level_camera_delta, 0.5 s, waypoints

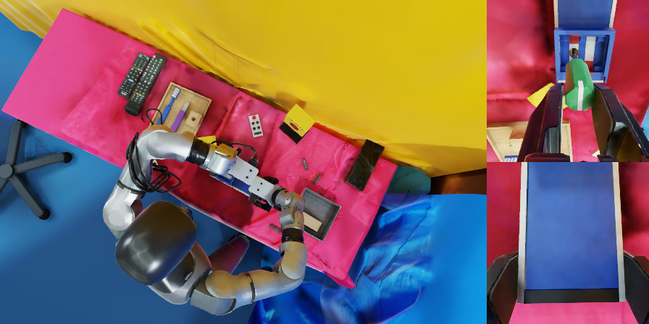R 47 1113 66, -52 81 27, 48 2 88, 66. L -48 1017 129, -1 100 -1, -49 -1 -87, 20. Camera 1131, 0 99 14, 100 0 0

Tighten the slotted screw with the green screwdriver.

R500500500501500500460 L499505501500500500480
